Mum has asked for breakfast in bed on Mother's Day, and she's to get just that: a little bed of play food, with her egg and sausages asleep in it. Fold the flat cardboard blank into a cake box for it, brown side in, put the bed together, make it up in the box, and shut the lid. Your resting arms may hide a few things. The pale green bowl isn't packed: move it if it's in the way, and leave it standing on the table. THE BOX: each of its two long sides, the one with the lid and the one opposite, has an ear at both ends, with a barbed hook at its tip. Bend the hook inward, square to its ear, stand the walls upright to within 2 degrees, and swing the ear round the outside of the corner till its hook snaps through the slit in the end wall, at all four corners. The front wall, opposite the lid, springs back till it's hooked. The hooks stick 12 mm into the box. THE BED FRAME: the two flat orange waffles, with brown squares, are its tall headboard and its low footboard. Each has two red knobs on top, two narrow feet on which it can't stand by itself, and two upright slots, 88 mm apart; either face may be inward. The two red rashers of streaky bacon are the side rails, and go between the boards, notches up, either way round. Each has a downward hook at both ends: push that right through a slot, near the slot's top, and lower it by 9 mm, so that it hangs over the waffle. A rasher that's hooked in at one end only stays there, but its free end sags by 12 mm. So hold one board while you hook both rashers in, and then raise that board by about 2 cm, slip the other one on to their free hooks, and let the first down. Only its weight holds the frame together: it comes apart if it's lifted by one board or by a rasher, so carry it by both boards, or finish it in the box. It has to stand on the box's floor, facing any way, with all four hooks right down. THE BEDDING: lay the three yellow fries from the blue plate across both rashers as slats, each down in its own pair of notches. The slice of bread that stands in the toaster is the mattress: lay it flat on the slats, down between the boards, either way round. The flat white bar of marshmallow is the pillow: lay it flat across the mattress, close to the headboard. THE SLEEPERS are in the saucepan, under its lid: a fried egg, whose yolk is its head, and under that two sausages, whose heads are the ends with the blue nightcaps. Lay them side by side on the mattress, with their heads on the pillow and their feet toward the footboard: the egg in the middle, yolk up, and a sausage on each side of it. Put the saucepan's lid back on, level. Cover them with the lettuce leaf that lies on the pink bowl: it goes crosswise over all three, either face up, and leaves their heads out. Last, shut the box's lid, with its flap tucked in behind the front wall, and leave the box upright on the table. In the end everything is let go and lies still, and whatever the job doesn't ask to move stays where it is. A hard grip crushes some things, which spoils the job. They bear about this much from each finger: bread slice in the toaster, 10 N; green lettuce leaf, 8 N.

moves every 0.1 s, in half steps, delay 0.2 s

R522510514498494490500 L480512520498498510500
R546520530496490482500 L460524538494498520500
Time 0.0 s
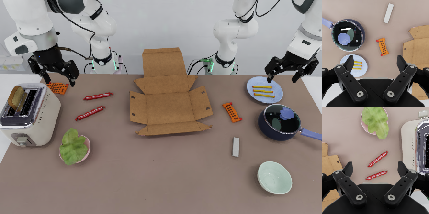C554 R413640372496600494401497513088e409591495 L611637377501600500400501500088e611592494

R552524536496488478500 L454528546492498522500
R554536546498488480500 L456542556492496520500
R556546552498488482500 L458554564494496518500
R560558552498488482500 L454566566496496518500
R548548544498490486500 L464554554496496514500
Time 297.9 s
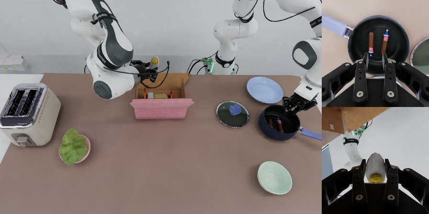C554 R494667429543545579418483554040e416599475 L654695380506600496401507510032e617593493

R476516504468450488490 L516506502504502492500
R478518502468448488490 L514500504504502492500
R480520500468446488490 L512500506504502492500
R480522496468446488490 L512500506504502494500
R482524490468448488490 L508502506
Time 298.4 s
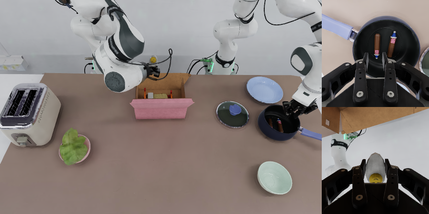C554 R493668431530555578407498537040e417599475 L656697379509600497401510511032e617593490

R484524484468448488490 L506502506
R486526480468448488490 L504502506
R488526478468446488490 L502502506
R490526476470446488490 L500502504
R490526474470446488490
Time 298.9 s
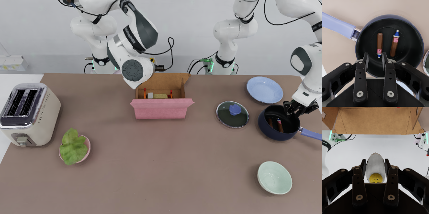C554 R493672431512568572401513504040e420599476 L657697380512599498401512512032e617593490

R490524470472446488490
R490524468472446488490
R492524466472446490490
R492522466472444490490
R492522466474444492490
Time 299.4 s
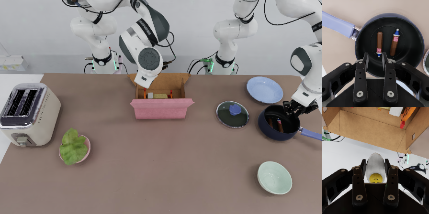C554 R494676429499579561406521472040e423599478 L657697380511599499401512512032e617593490

R492520464474444492490
R492520462474444492490
R492520460474444492490
R492522462474442494490
R490522464474442494490
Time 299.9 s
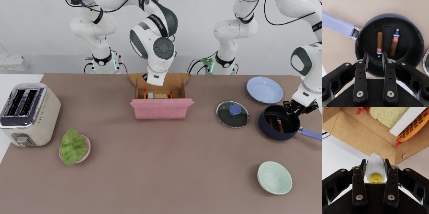C554 R496680425489588547422522441040e425599479 L657697380511599499401512512032e617593490

R488524466476442496490
R486524466476442496490
R484524466476442498490
R482522466474442498490
R480520468474442500490
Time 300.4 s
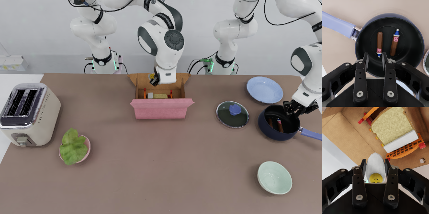C554 R500685420484594531448519417040e426598480 L657697380511599499401512512032e617593490

R478518470474440502490
R476520474474440502490
R476520474476440502490
R474528476476442504490
R472532478476444504490
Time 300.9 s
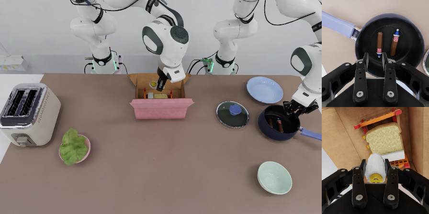C554 R502690415482597514479511403040e426597482 L657697380511599499401512512032e617593490

R470538484482460506490
R468538488486474508490
R468532488488484510490
R470526486490488508490
R474520486492490508490
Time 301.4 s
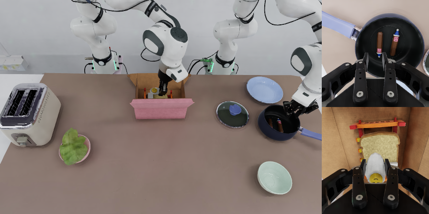C554 R502699414482598504498504400040e426596485 L657697380511599499401512512032e617593490

R474518484492490508490
R476516482492492508490
R478518482492492508490
R478520482492492506490
R480518482494494506490
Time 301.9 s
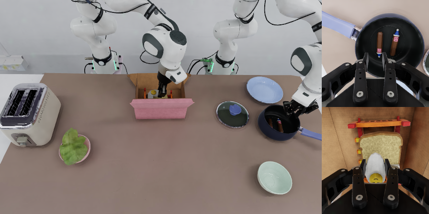C554 R501702415481598503500503400040e426596485 L657697380511599499401512512032e617593490

R480514480494494506490
R480508478494494508490
R482506478494494506490
R482506478494494506490
R482506478494494506490
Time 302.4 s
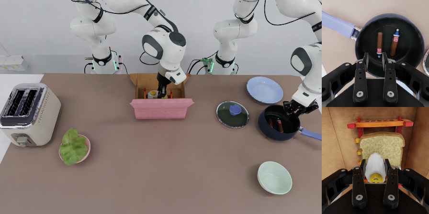C554 R501704415481598503500503400040e426596485 L657697380511599499401512512032e617593490

R484506482496496506490
R490504488
R496502494
hold
hold
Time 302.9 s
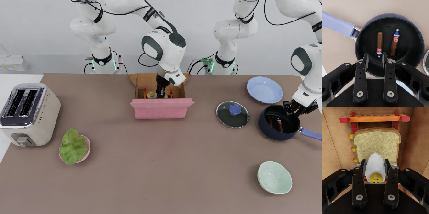C554 R499705413478598500502501400040e426597484 L657697380511599499401512512032e617594490

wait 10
R500518504498508500490 L500524500
R500534504498516500490 L498546500
R500542504498514500490 L498568500
R500546502498510500490 L498584498
R502536502498506500490 L498590498
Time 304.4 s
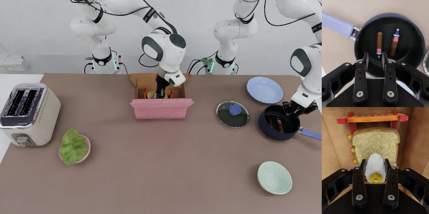C554 R499705412478598500499500400040e426597483 L657699380511599500401511512032e617594489

R502524502 L498588500
R502514502 L498584500
R502508502496504498490 L498580502
R502508502494504498490 L500566502
R502508502496504498490 L500552502
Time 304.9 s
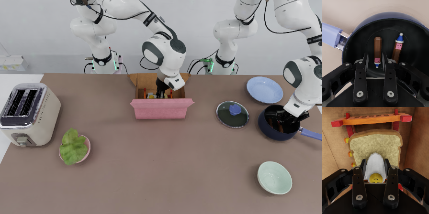C554 R499710412478597502497501400040e427598480 L656716380511599501401511512032e619597482

R498508504 L500530502
R496506504 L500516502
R496502502498500500514 L500506504
R496498500498500500511 L500504504
R496496500498500500511 L500504504
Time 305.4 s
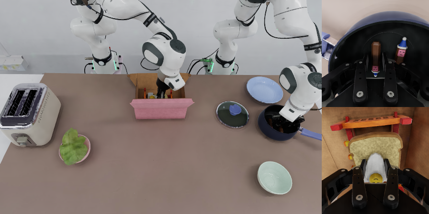C554 R500711413479598501496500400040e427598480 L656722380511599501401511512032e619598478

R496496500498500500507 L500504504
R494494502 L500504506
R496494502 L500502506
R496494502 L498498506
R496494502 L498494504
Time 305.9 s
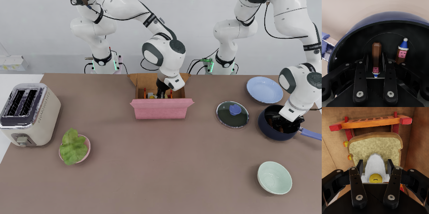C554 R499711413479598501495500400051e427598481 L657723380512599499401512512032e619598478

R498496500 L496492502
L496494502
L498496502
R500474500
R500446500
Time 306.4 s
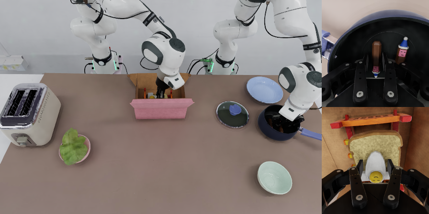C554 R499710413479598500496499400051e427597483 L657722380512599498401512511032e619598479

R498418500498500502500
R496398500496502502500
R498404504498502502500
R486420502488504504500 L498500498502502500468
R474436498478506508500 L500500498502502500468
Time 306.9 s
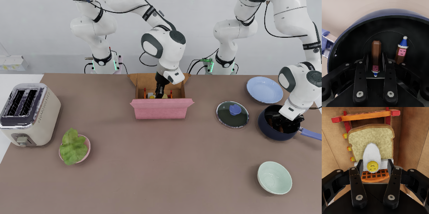C554 R497699410477597493495492400051e425595488 L657722380511599498401512511032e619598480

R454452490468510512500 L500472498502502500469
R432464482460512516500 L502444500502500500483
R420476476458510516500 L502418500502500500483
R410482470456510516500 L502402498500502500483
R428488478468508512500 L502420498
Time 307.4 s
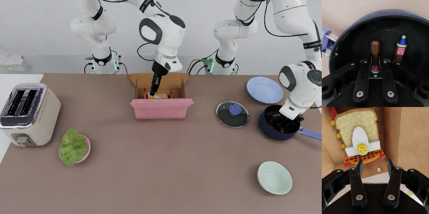C554 R490689407470592475490471405051e423592498 L656718380511599499401511511017e619597482

R426494474470508510500 L502426498
R422494468468508510500 L502430498
R428496468470506508500 L504440496
R422502466470506508483 L494438496502498500490
R418506464468506508483 L484438496502492500490
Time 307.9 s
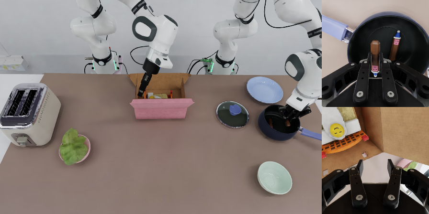C554 R476687401461582457488450414051e421590507 L656704381511599497401511511017e617594489

R418506462468506508483 L478440498502488502490
R416514462470506506500 L456444500502478502490
R416516460470504506500 L438450502500472504490
R414518458470504506500 L422456504500466504490
R440512470480502504500 L442468504500476502490
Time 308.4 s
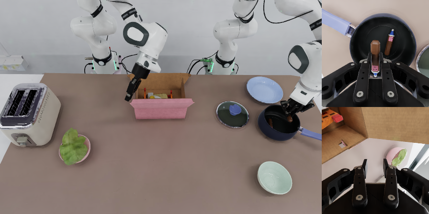C554 R462689394456571445489434425034e419590510 L652695381510599498401510504017e616593492

R440514472482502502500 L438476508502476502490
R438512466478502502500 L432482510502474504490
R428516460474502502500 L418484514502470504490
R442514470482502502500 L436488512502476504490
R442518470482502500500 L432488514502476504490
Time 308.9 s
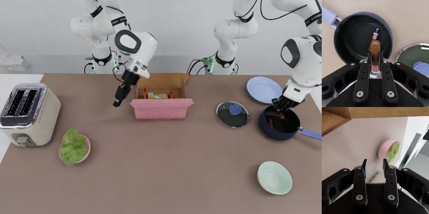C554 R449693388453560435490423437034e419590510 L638690382508600499401508488017e614592496

R440518466480500500500 L428490518502474504490
R430524460478500500500 L416490520502472504490
R444526468486500500500 L434492518502478502490
R442530468486500498500 L430490520502478502490
R440530466482498498500 L428490522502474504490
